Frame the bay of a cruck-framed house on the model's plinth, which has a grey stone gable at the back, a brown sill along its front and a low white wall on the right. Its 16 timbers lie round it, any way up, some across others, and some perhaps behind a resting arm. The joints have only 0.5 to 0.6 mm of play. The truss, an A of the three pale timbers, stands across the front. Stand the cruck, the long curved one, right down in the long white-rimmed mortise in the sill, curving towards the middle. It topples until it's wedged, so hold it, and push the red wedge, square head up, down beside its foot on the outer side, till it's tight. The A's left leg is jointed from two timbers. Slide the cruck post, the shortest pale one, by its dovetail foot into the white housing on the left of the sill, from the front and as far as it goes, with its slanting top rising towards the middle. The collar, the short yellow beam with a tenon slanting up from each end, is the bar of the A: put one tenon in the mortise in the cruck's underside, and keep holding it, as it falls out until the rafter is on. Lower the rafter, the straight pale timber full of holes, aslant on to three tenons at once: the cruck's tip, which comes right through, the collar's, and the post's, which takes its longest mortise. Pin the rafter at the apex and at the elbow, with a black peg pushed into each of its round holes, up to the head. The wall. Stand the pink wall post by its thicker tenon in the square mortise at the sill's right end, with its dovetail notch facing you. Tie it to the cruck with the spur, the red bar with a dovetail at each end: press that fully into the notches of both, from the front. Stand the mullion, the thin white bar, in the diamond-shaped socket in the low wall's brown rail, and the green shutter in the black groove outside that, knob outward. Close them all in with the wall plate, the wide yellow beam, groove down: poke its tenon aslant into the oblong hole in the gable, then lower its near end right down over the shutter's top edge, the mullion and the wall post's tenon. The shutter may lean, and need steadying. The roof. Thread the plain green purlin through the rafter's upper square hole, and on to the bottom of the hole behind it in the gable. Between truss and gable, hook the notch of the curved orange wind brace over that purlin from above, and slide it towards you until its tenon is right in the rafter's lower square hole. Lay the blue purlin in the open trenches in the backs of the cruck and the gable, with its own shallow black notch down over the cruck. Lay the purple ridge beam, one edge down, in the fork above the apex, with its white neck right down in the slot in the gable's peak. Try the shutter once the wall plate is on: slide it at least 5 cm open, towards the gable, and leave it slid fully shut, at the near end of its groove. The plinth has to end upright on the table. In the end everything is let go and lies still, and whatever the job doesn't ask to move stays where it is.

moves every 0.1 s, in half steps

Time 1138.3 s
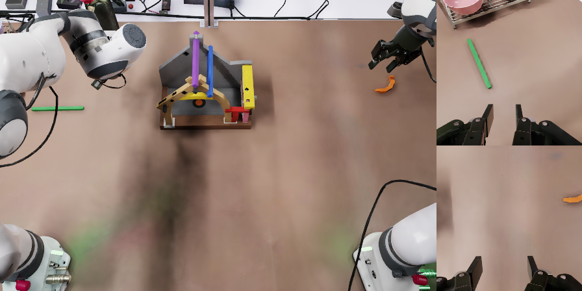C564 R627720432476597499597524505061e632616319 L397747436446582520540505592031e391627331

R504496505 L439546481510470530500
R502496501 L435548483513464536500
R502496501 L436554488512462538500
R499496502 L442556494512460541500
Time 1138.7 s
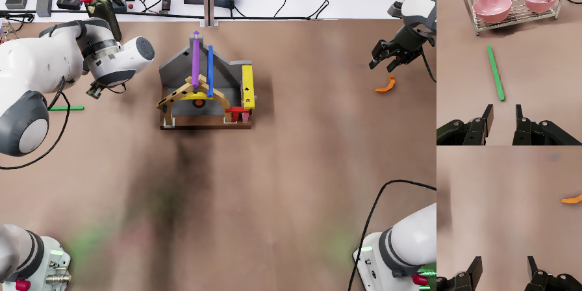C564 R628720432476597499597524505061e632616319 L388754432431571511521506598031e397633336

L447554498512462541500
L464538501509472531500
L471534501509474527500
L476528497507476523500
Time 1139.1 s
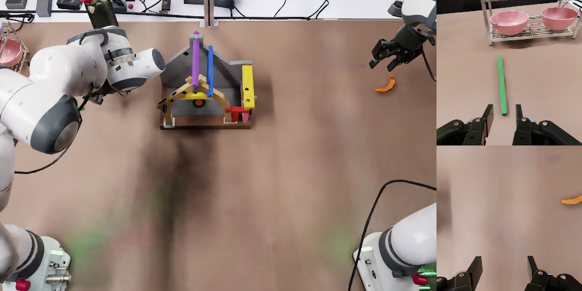C564 R628720432476597500597524505061e632616319 L382761433418558504507503600031e405644344

L478524491506474520500
L481524488506480513500
L485522490505484508500
L486520489502488504500
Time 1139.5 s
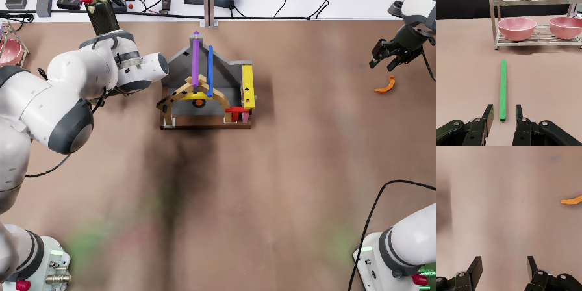C564 R628720432476597500597524505061e632616319 L380765434414551499500501600031e409651347

L486514484501490503500
L486514484501490503500
L487514483502490501500
L489512484500490500500
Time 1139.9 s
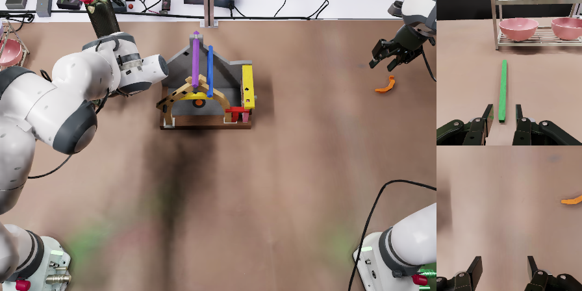C564 R628720432476597500597524505061e632616319 L378767434413550498498500600031e410653348

L492508483500492500500
L493504484501492498500
L493502484501492498500
L493502484499492497500
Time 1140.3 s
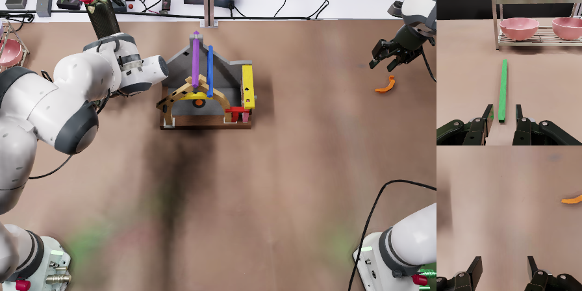C564 R627720432476597499597524505061e632616319 L378768434413549497497500600031e410654349

L493502484499492497500
L496500488
L497500489
L501500491
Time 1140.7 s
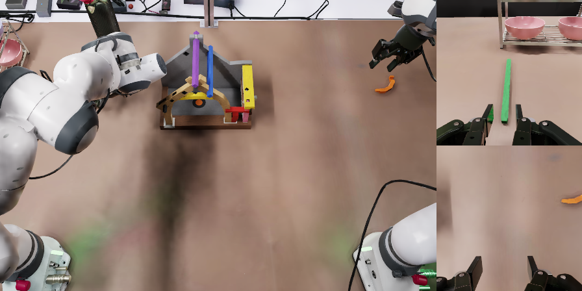C564 R627720432476597499597524505061e632616319 L377768432414550495494500600031e410654348

L501500494
L499500494
L498500496
L495500497
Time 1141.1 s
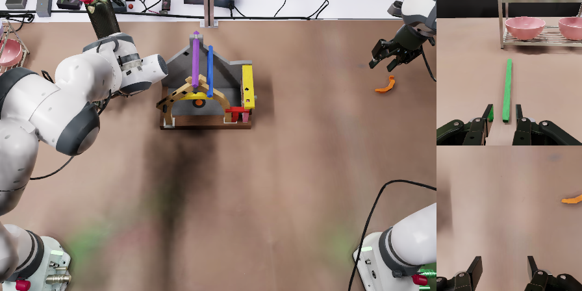C564 R627720432476597499597524505061e632616319 L378768432413550495494500600031e411654348

L497500498
hold
hold
hold
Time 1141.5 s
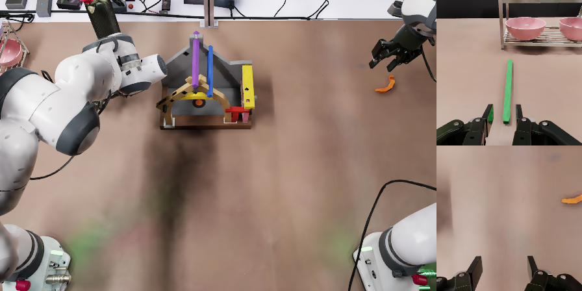C564 R627720432476597499597524505061e632616319 L377768432413550494494500600031e411654348

L494510499498502499513
L487520499498502499513
L479532499500502500513
L477540502
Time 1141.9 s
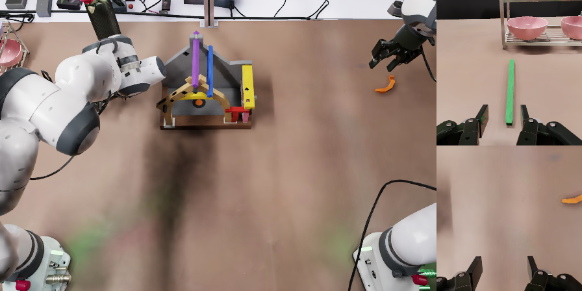C564 R627720432476597499597524505061e632616319 L376769430413549494494501600044e411654348

L481534507
L482534510
L485530512
L488528511
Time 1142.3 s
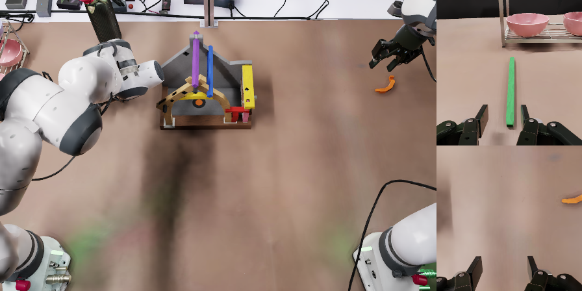C564 R627720432476597499597524505061e632616319 L373773430413549494494502600045e412656349

L488528511
L488528511
L489524510505502496500
L491522511505502496500
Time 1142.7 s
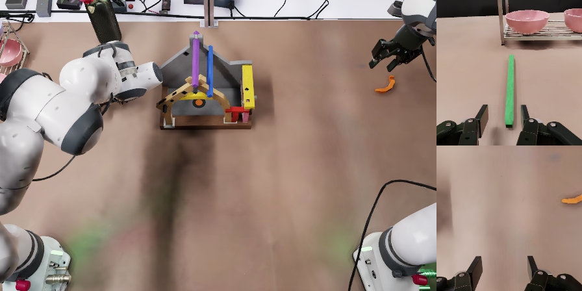C564 R627720432476597499597524505061e632616319 L372775430413549494494503600045e412657350

L492522509505502496500
L492520509
L492520509
L494518510
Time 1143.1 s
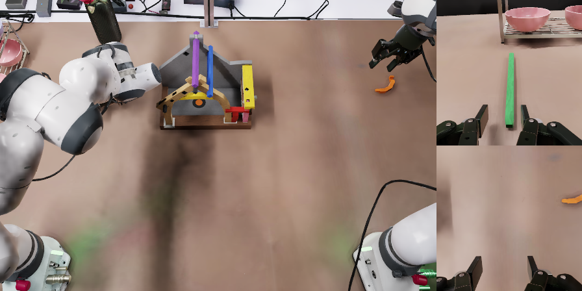C564 R627720432476597499597524505061e632616319 L371777430413550494495503600045e411658350

L494516510
L495514511
L495512511
L497512512
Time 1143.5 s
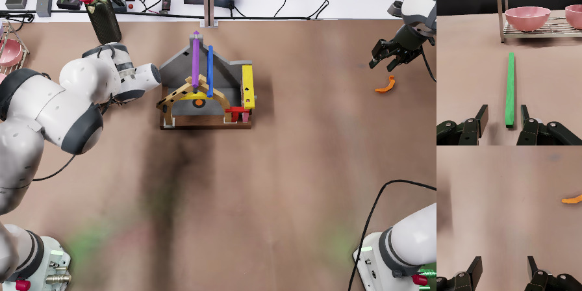C564 R627720432476597499597524505061e632616319 L371777430413550494495503600045e411658350

L497510512
L496510510
L497506508
L500502504
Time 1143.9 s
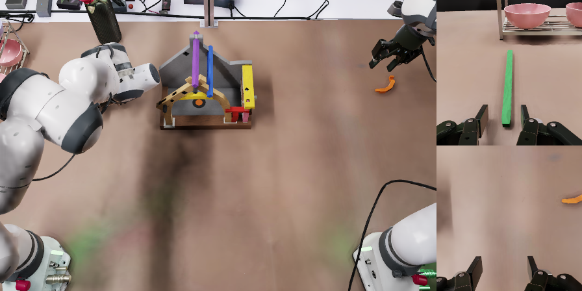C564 R627720432476597499597524505061e632616319 L370779431414551495494501600045e411658351

hold
L502498504
L502498504
hold
